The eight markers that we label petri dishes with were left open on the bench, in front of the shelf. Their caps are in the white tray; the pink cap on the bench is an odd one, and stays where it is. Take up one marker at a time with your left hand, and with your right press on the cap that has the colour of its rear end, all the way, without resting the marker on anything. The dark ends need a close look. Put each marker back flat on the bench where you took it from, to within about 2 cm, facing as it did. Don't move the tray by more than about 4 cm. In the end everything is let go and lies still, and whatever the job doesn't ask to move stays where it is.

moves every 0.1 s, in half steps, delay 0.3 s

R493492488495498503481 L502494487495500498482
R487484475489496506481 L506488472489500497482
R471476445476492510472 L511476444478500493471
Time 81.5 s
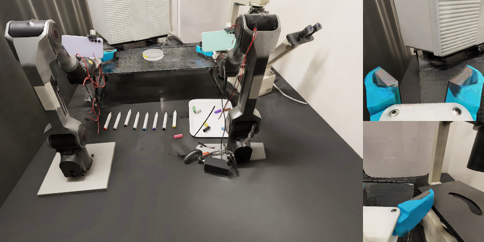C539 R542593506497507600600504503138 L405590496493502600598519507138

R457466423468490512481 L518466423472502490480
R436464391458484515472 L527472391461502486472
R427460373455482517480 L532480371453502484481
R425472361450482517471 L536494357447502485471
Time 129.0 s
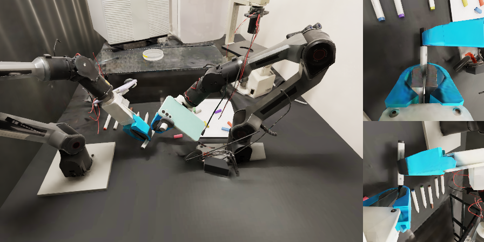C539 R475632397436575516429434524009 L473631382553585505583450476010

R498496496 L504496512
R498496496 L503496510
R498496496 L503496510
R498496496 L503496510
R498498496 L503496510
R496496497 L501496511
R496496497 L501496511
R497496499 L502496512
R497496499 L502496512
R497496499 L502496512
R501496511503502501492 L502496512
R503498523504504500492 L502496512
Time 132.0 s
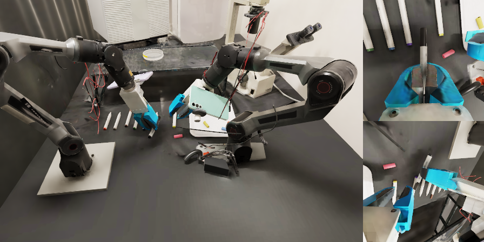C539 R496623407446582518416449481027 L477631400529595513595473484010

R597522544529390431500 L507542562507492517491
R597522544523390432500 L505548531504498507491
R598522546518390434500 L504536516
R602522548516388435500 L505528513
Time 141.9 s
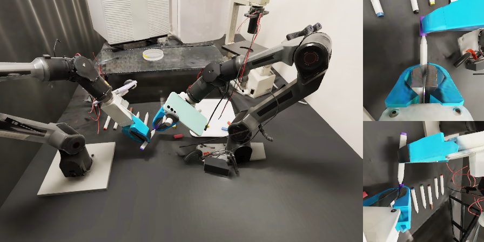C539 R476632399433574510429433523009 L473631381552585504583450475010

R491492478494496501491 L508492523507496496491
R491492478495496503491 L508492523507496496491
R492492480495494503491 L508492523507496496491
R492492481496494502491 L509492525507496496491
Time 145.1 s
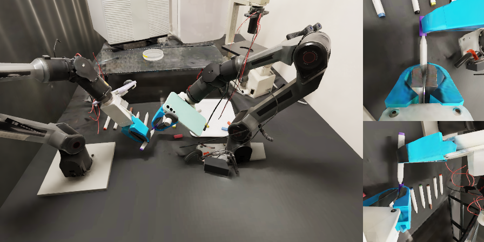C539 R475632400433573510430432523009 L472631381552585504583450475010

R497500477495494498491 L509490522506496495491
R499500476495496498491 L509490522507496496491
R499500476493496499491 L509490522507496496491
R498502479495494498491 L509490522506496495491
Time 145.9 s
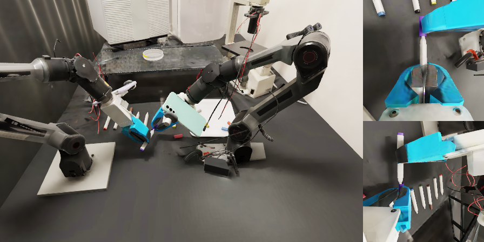C539 R475632399433573509430433524009 L472631381552585505583450475010

R503504489 L507494505
R503504489 L507494505
R503504489 L507492505
R503504489 L505492506
R503504489 L505492506
R503504489 L507492505
R503504489 L507492505
R503504489 L507492505
R503504489 L505492506
R505504502499500498491 L505492506
R510504515502502499491 L507492505
R509504513501502497518 L507494505
R507506510501502497518 L506494503
R507506505499502498514 L504496498
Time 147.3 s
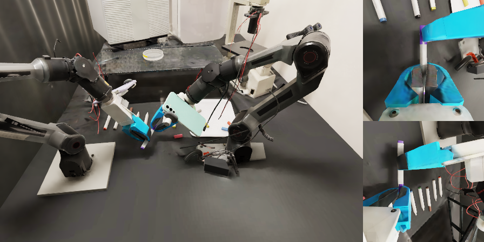C539 R475631398432573508430432523009 L473631383552585507583450475010

R509510513 L484518470488502507491
R510510519504504498500 L475532457483504511491
R510510519505504497500 L476530458485504510491
R526494516504504495500 L481524467489502508491
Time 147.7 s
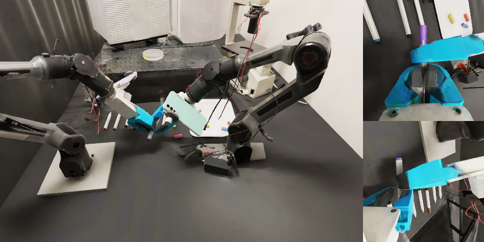C539 R474631396432573505430433523026 L477626389558580514580447473010

R541476510503504496500 L485516481494502505491
R580472519502500487500 L491510518498496513491
R610474528502496478500 L495504550500492518491
R637490546505486459500 L498502600505480540491
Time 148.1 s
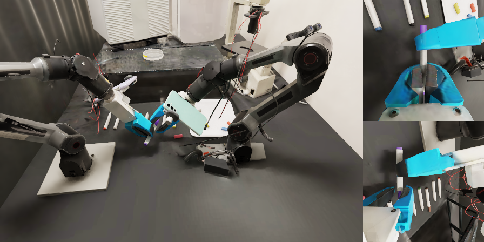C539 R476630398432573507430432522026 L475629385555583509582448474010

R650506554507476444500 L504496636513472559491
R660514563516474435500 L504498658517466570491
R666524567519478429500 L499502666520462573491
R659526566524480433500 L495518636514472553491
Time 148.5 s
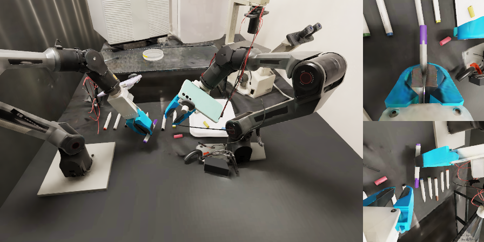C539 R493625404442581508421441520026 L473631392541591510590461481010

R650524566523482441500 L496528608511482535491
R630520558515484451500 L497540563507494517491
R612516550508486460500 L501544531503498505491
R586512539499490469500 L502534517
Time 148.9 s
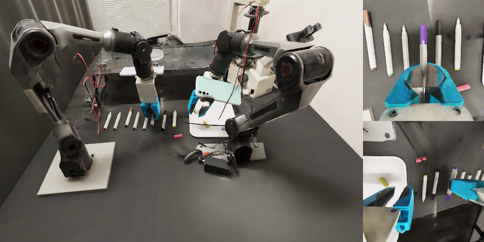C539 R517627415472595513404471504026 L474634417503598521600498496010

R568508530494492476500 L507524512
R543506518493496486500 L505516509
R524504508495498491500 L503510510
R513502502 L503506510503502501519
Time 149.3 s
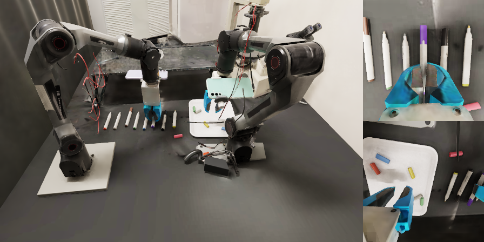C539 R533630423491598516400491496026 L473640421497598521600503498010

R509502500 L503502510503502501519
R509500500 L503502510503502501515
R507502501 L505500509
R507502501 L505498509
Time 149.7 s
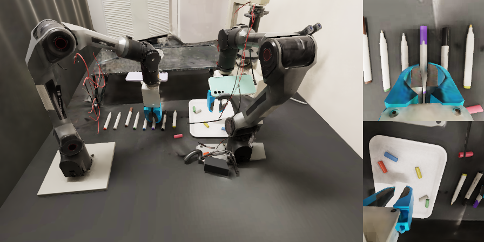C539 R536631424495599513400495495026 L473642421497598521600503498020

R504500500 L505498506
L505498506
L505474504
L504450503
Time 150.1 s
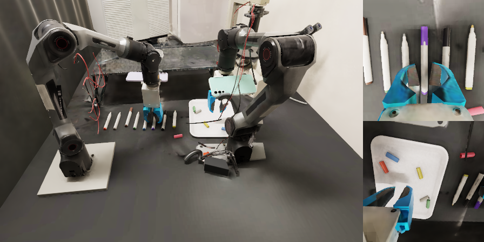C539 R537631424496599512400496495026 L472642421496598521600504498028

L486426498502498499500
L465414489
L446456483497496499500
L435502480
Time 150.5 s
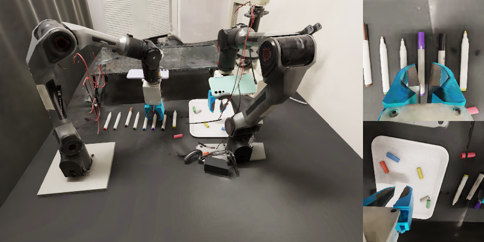C539 R537631424496599512400497494026 L474638423498597523600503498028

L447534480
L468542483
L491524491
L502510495
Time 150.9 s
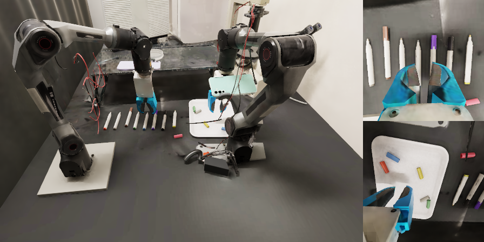C539 R537631424496599512400497495026 L466632422497597524600503500028

L502500495
L499500494
L498500492
L498500492
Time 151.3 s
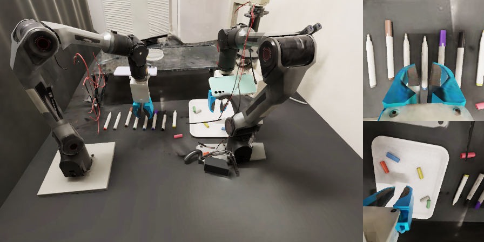C539 R537631424496599512400497495026 L463636421497597523600503500028

L499500494
L500500496
hold
hold
hold
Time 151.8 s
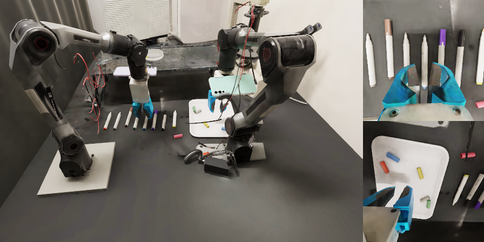C539 R537631424496599512400497495026 L463636421497597522600503500028

hold
L500512500
L500522500
L500532500
L501536502
L497534499
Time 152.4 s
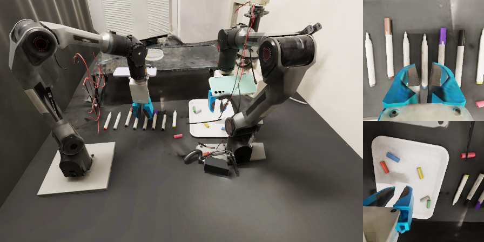C539 R537631424496599512400497495026 L463637420498597522600502500028

L495530498
L494520501
L495512503
L497508504502498504473
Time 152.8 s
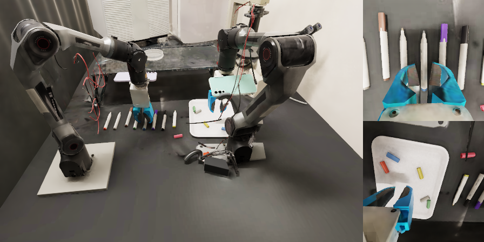C539 R537631424496599512400497495026 L463641420499598522600501499028

L497508504502498504473
L496508505500500504486
L496508502499500503491
L496508500499500503491
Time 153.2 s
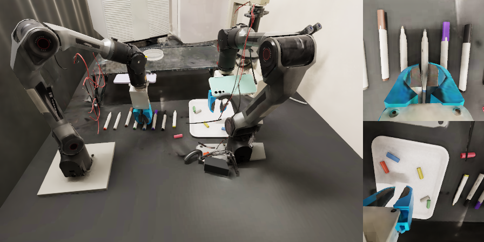C539 R537631424496599512400497495026 L463642420499597522600501500013

L496506502499500503491
R507500483509464495500 L496484502
R515500468519430492500 L496464500
R523506458518394484500 L503438476498510488491
R529512460517374476500 L513414452495516473491
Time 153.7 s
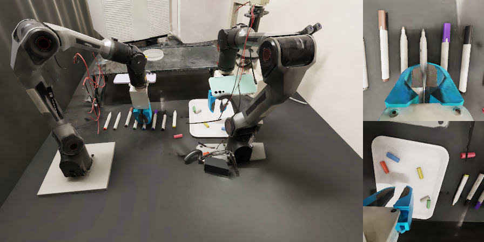C539 R537631424496599512400497493026 L463642420498597523600501501010

R527520461509368470500 L532428406492526450491
R526528459504366469500 L542456369487532437491
R515530460494400476500 L545482357488532439491
R510530463487436484500 L552486371493530440491
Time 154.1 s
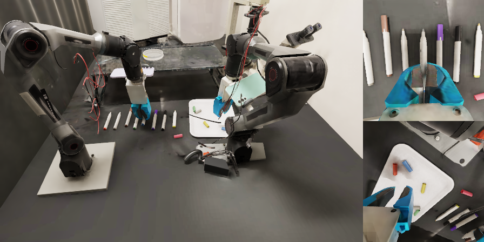C539 R541631417495598518418507443026 L464634417507597522600494495010

R504520478490472494500 L552484401497522452491
R502516483492488497500 L544482420499516460491
R501512488493494499500 L535482446501510472491
R498512488494496501500 L528482463502506478491
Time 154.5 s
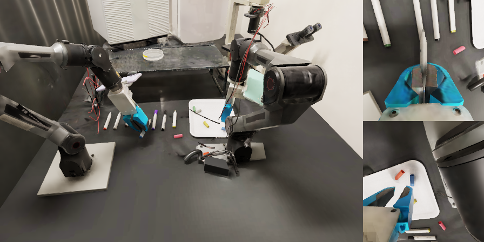C539 R544633412497599516458514410026 L468632394538592510591464481010

R497510490 L522484482504502487491
R497510490 L517484493503500489491
R495508491 L514484497503500492491
R496506493 L512486498501498493491
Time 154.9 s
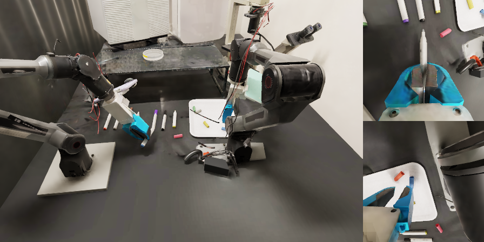C539 R545634412498599515461513409026 L472632385550586506585452476010

R496502497 L511486499501498493491
L512486501501498493491
L509488500
L506492499
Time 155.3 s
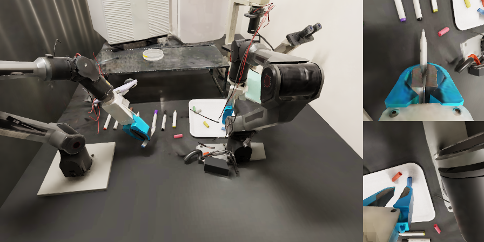C539 R544635411497599513462511408026 L472632384551585507584452475010

L503496501
hold
hold
hold
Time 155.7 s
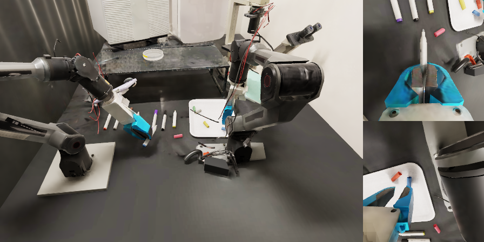C539 R544635411497599513462511408026 L474630384554584507583449476010

hold
R498504496
R495506491
R498514483495502498500
R501518481490504498500
R504526487482504496500
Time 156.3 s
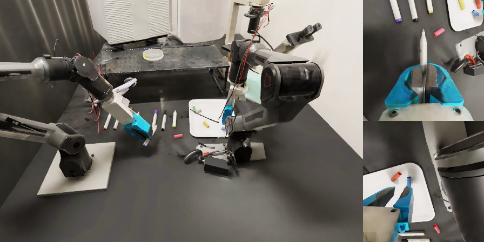C539 R544635410497599512462511408026 L474630384554584507583449475010

R504532491474502493500
R504532495481502494500
R504524503494502497500
R504512512
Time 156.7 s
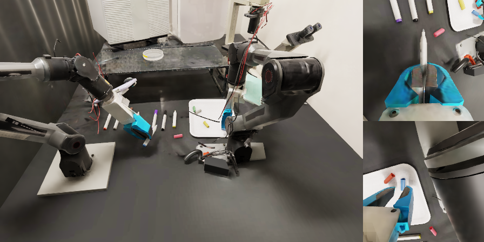C539 R544639407498600504462503408026 L474630384554584507583449475010

R505508509
R505506509504500498474
R505506506504500498474
R505504506504500498487
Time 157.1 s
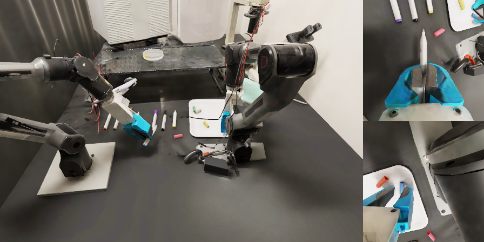C539 R543642406499600497461497408026 L474630384554584507583449475010

R505504506504500498491
R505504504502500499491
R505504504502500499491
R505502504
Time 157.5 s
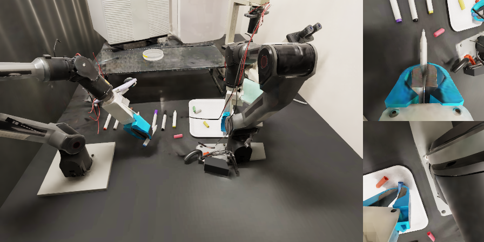C539 R543643406499600497461497408009 L474630384554584507583449475010

R503502505
R500482513513498500491
R499462523524498503491
R483442554526516511491
R465426579524534519491
R419432574505564536491
R379448554487584548491
R358470522479596559491
R353480507479600563491
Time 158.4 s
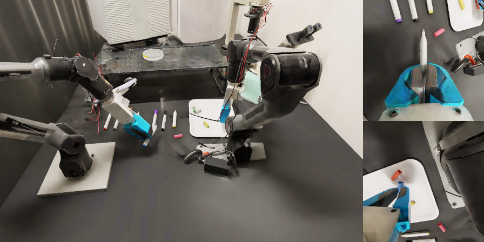C539 R541635415495599512453508412009 L474630384554584507583449475010

R355484499481598567491
R357486498480598569491
R352482494476594571491
R349478491473592573491
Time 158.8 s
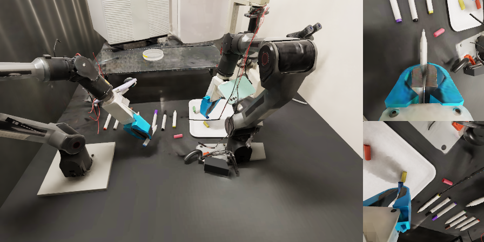C539 R522633419473596510417482448009 L474630384554584507583449475010

R356472483473578564491
R366468478473564557491
R390472472482542539491
R413478467491524525491
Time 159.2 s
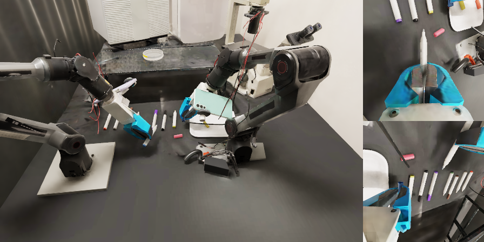C539 R500634416449584518414449497009 L474630384554584507583449475010

R440484471496512513491
R460492476499506507491
R479496486
R488494495
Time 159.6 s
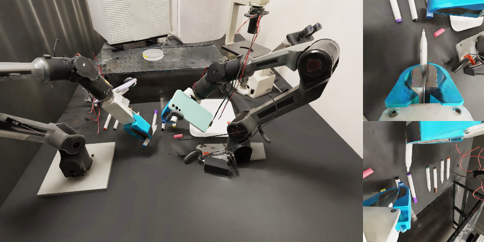C539 R483631411439575524428434520009 L474630384554584507583449475010

R492492497
R493492499
R494492501
R494492501
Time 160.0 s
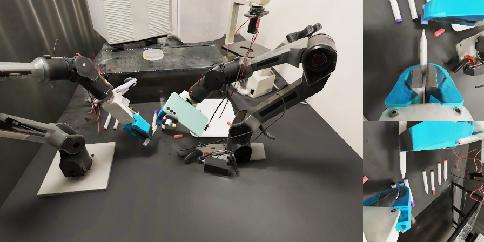C539 R481632409438574526429433522009 L474630384554584507583449475010

R494492501
R494492501
R494492501
R494492501
R496494500
hold
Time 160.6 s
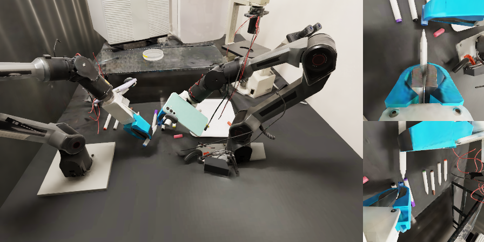C539 R480632409438574526429433522009 L474630384554584507583449475010

hold
hold
hold
R502502499
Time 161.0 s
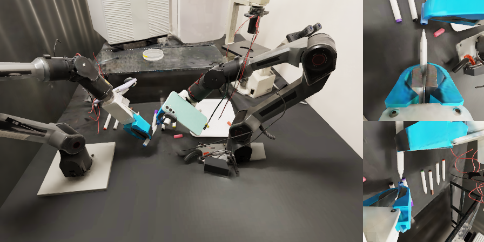C539 R480631409438574526429433522009 L474630384554584507583449475010

R501504497
R500504496
R499504494497500499491
R497504490
R495502487496498500491
R492500481494498501491
R490500476495496503491
R489502465492496502491
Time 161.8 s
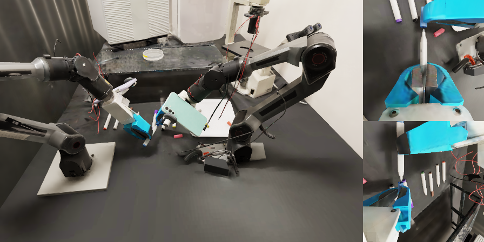C539 R479631407438574525429433522009 L474630384554584507583449475010

R487502457490496503491
R488502459488498504491
R486500460488496504491 L505496509
R491500475492498502491 L506496511
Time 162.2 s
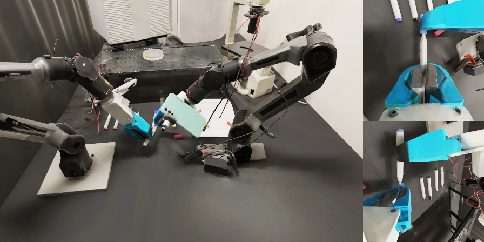C539 R477631403437574521429433521009 L473631383553584506583449476010

R494500485 L506496511
R496498488 L504496512
R496498488 L504494512
R494498489 L504494512
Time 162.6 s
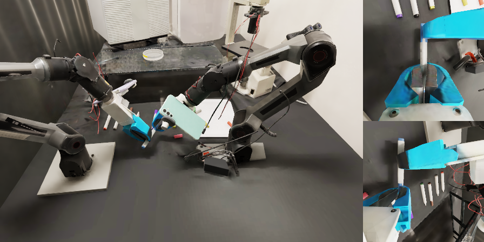C539 R476632399436575517429434523009 L473631382553585505583450476010

R495498491 L506496511
R495498491 L506496511
R496498493 L506494511
R497500495 L505494513
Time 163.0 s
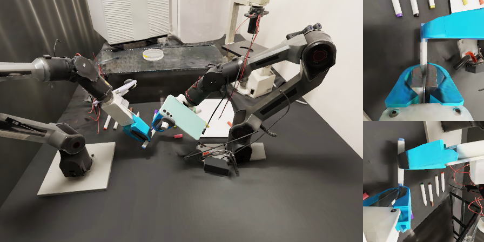C539 R476632399436575517429434523009 L473631382553585505583450476010

R498498496 L505492513
R498498496 L505494513
L505494513
L504494512
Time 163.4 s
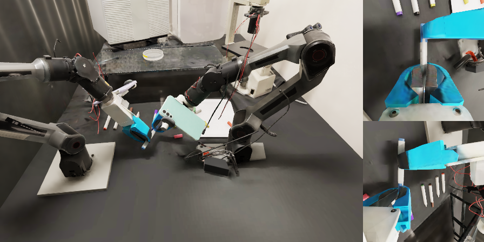C539 R476632398436575516428434523009 L473631381553585504583450476010

R503500510503502501491 L504494512
R507500521504504500491 L504494512
R506498520504502500518 L504494512
R505500518504502500518 L503494510
R504502512504502500514 L502496504
R507502514 L488516464488504507491
R512506514 L482524448482506509491
R512508519 L483524450484506508491
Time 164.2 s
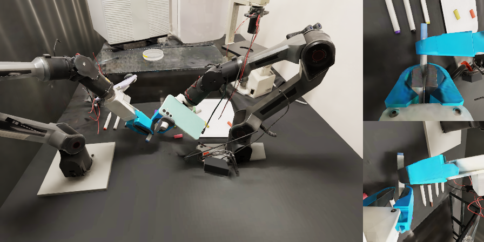C539 R475631399436575517429434523026 L476628389556582514582448474010

R525490509 L484522456486506507491
R539472502 L487518466490506507491
R581470512501498488500 L483514502493500513491
R611474526500494478500 L480510540497494520491
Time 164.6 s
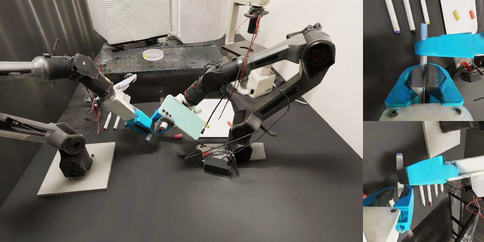C539 R475631399436574518429433523026 L475628388555582512582448475010

R633488539499482460500 L472502594505480540491
R643500540497472447500 L466502633509470561491
R649508548499466437500 L457504656515462571491
R655518554500466432500 L452506663517458575491
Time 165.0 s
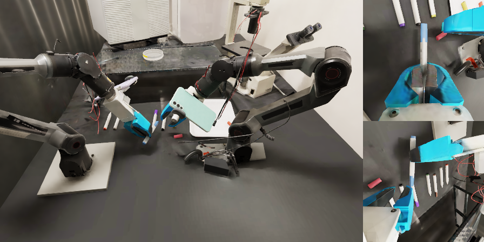C539 R489627404442579519425439524026 L473630388549587508586454477010

R650522557508470437500 L455520634514468556491
R646522559516474444500 L465530609510478536491
R626518551513480455500 L477542564505492518491
R609514544507482462500 L488548533504496507491
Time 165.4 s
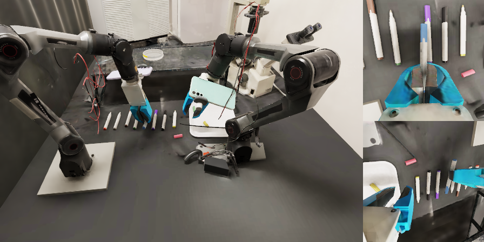C539 R511627413467593513407465510026 L467632411510598519599491494010

R584510535499488471500 L500536521
R568508526492492477500 L500530513
R562506501499472480500 L500518509
R566506479507452483500 L500512509
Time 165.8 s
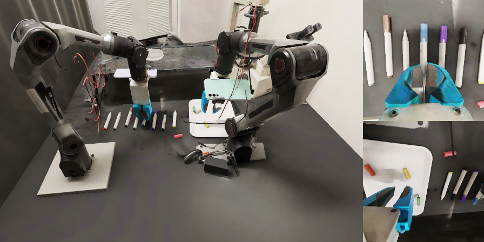C539 R530630422488598517401488497026 L463638420497598521600503500010

R572514460507426478500 L498508510501502502519
R576522451502412474500 L498506510501502502519
R559526458487432480500 L497482508500502500515
R542528469475456486500 L500454509
